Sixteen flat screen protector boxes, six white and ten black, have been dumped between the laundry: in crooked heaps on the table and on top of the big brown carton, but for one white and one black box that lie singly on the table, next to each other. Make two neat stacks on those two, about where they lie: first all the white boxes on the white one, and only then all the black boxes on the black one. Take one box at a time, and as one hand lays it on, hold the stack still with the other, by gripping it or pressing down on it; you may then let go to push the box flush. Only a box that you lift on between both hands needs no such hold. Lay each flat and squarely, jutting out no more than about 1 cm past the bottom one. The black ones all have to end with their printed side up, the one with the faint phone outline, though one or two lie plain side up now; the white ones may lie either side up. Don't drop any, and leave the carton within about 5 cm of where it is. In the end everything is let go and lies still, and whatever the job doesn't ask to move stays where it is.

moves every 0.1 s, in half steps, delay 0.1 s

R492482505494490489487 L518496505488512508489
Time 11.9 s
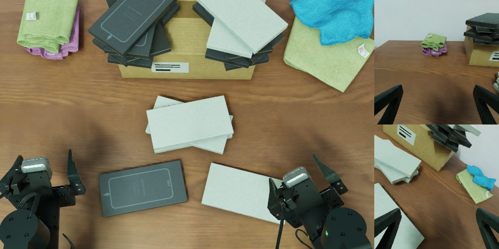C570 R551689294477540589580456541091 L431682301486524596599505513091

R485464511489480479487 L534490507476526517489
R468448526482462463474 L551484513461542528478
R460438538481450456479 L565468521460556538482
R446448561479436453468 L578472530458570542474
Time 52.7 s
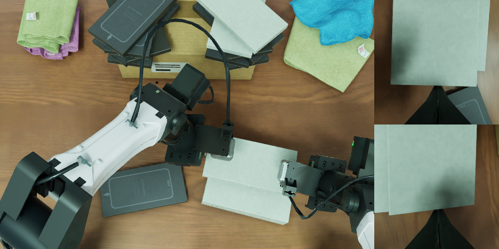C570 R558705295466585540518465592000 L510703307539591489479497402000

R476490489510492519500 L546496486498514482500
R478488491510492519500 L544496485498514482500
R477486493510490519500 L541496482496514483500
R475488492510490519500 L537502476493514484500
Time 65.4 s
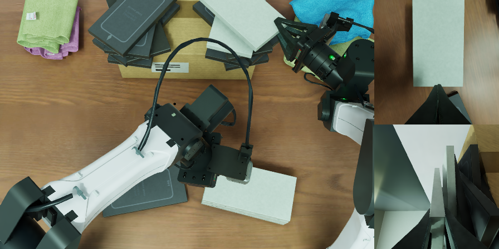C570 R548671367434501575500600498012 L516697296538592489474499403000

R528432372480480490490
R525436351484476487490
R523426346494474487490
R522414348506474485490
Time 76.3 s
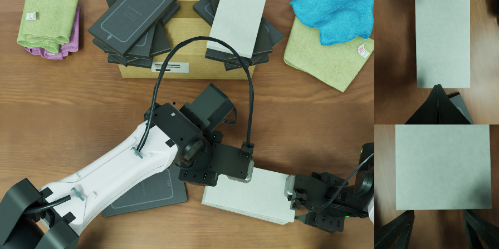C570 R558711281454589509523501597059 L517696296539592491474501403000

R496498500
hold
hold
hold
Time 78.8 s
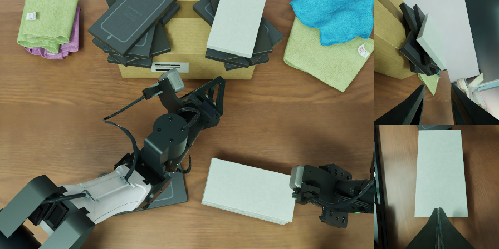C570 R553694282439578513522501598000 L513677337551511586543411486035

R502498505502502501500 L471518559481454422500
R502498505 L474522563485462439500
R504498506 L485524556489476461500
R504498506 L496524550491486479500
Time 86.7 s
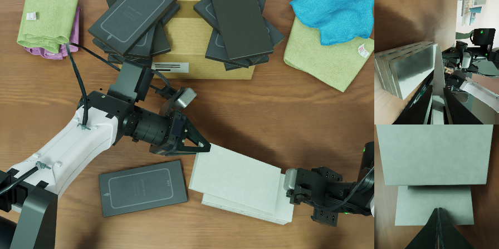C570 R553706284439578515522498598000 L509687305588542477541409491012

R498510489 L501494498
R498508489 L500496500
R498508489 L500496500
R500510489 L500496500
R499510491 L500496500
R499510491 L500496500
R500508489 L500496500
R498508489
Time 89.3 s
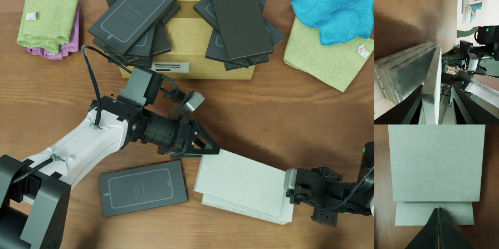C570 R553706284439578515522498598000 L512692305588541476539409486038

R500508489 L483580511494498504500
R499510491 L483578504492498503518
R499510491 L484576498489498506518
R500510489 L485552505490498505509
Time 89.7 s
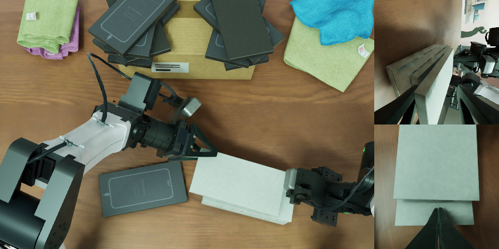C570 R553706284439578515522498598000 L511703306588542476540409487058

R500510489 L486528514495498502500
R500510489 L471512521
R500510489 L455506523
R504498500498500499500 L448504529
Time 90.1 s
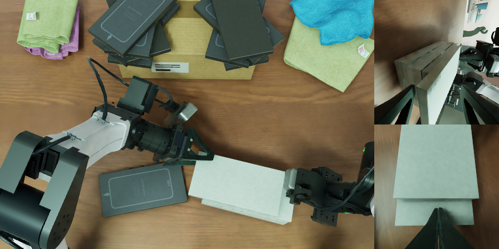C570 R553706284439578515522498598000 L508705305587542474541409492059

R509486510503502499500 L451504533509500499500
R509466510 L466510526509502499500
R510446508 L479512522509502499500
R509430510508500497500 L477514515528522505500
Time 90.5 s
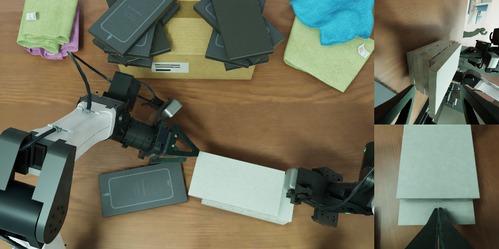C570 R553705284438577514523500597000 L501704307587542475542409492059

R509424514510500495500 L467516509546538509500
R508438512508498497500 L477514510572552508500
R508450512508498497500 L486512508584560505500
R507468509506500496500 L489518502583564508500
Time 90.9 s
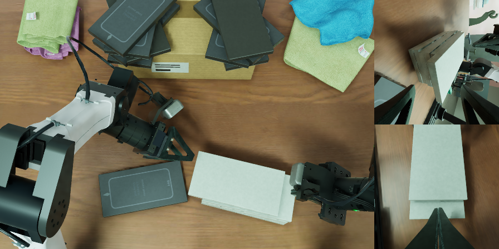C570 R553695284438577514523500597000 L498702306581549469540414469059

R507478509508500497500 L490522498582566510500
R507484509505500498500 L485528494579564511500
R506486507 L480530490574560514500
R506486507 L479524492574560514500
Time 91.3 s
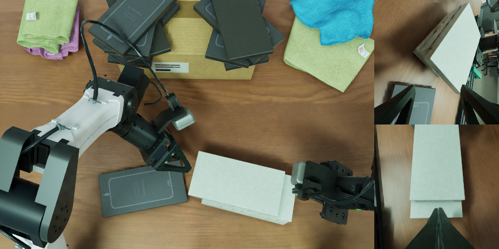C570 R553694284438577515523500597000 L498704304569564466526434430059

R506488507 L478522489573562515500
R506490507 L483520494573562517500
R503494503 L486518497571560517500
R501496503 L491520496571560517500
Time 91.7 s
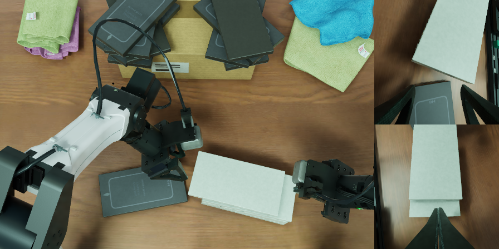C570 R553693284438577516523499597000 L499705301557578473502466406059

R501496503 L492520493570560519500
L489518496549542517500
L484516502528522515500
L482516508513508511500
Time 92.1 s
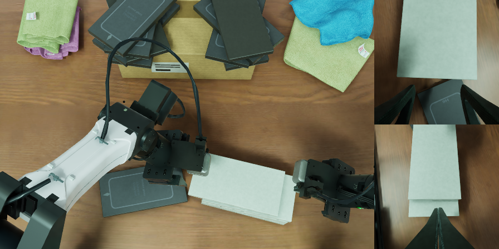C570 R553692285439577516523498597000 L500705299549586485477496403059

L484514507506504511500
L490510505503502508500
L492508505503500508500
L492508503
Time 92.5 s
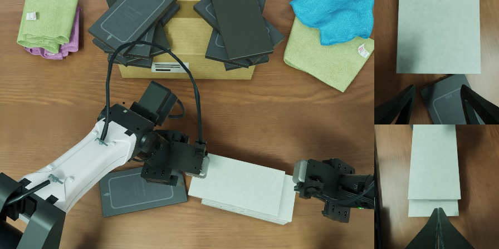C570 R553692285439577516523498597000 L499706300546588488475499403059

L495506502
L497504501
hold
hold
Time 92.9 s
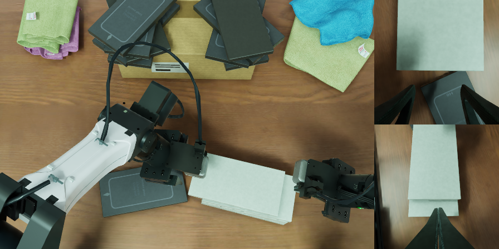C570 R553692285439577516523498597000 L498706300544589489475500403059

hold
L510500502
L519496505499498497500
L523498507498496499500
L524500509496494499500
L535498509498494499500
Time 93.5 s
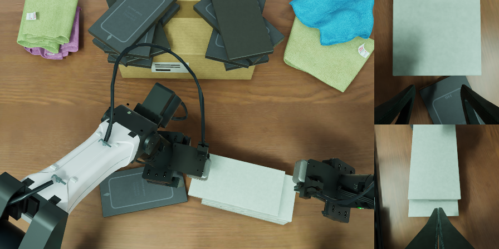C570 R553692285439577516523498597000 L500707299543589487473499404059

L540494507499492497500
L540492507501492498500
L532492506501492498500
L528494506499494497500
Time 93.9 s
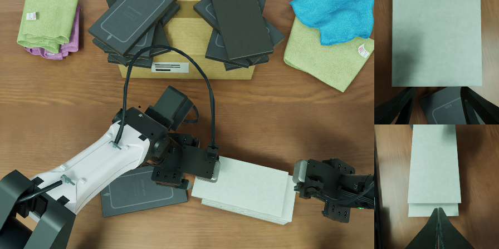C570 R553692285439577516523498597000 L504707298543589487473499404059

L526494506
L526494506
L526494504501496498500
L526492504
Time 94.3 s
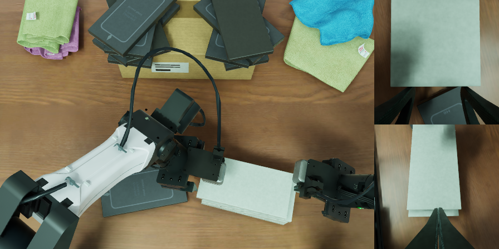C570 R553692285439577516523498597000 L507707296543589487473498404059

L524492505
L520494510
L515494512
L512494513
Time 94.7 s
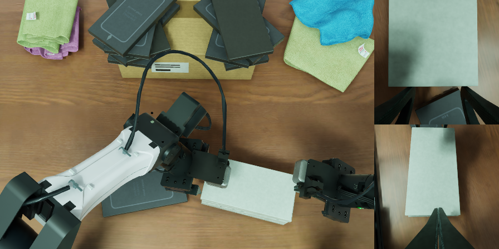C570 R553692285439577516523498597000 L508707295543589486473498404059

L512494513
L512494513
L512494513
L511494511
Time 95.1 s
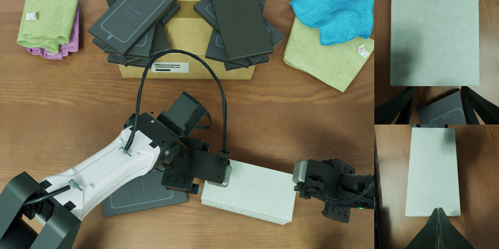C570 R554692285439577516523498597000 L509707296543589487474499403059

L506498507
L503498503
hold
hold
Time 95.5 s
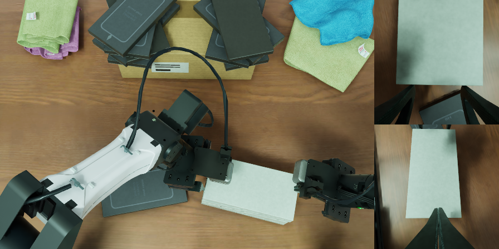C570 R554692285439577516523498597000 L510706297544589488475499403059

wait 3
R488494508493496495500 L485490505
R475488514486492492500 L469478509499500497500
R462484522478492489500 L460462515500496494500
R456486524473496487500 L460446525504494491500
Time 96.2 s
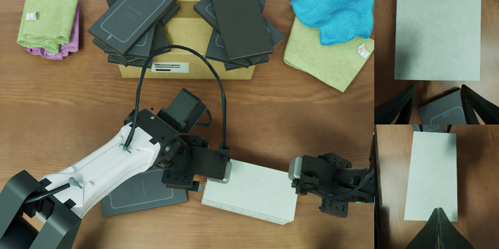C570 R551690287440579512517498598000 L507706297542590486477496403059

R447486531474500484500 L455446534501474481500
R442488538475504482500 L447456544495454474500
R435498539477508481500 L433466556485430466500
R432506536478510479500 L427476555475414460500
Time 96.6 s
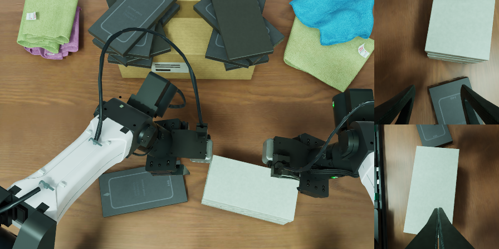C570 R541686292446584500510507599000 L500699306552586496494499400059

R428516530483512478500 L426474557469408452494
R426520529486514480500 L427470555463406445494
R425524527492516482500 L423470554457410438493
R424526524494518483500 L423470554455412433500
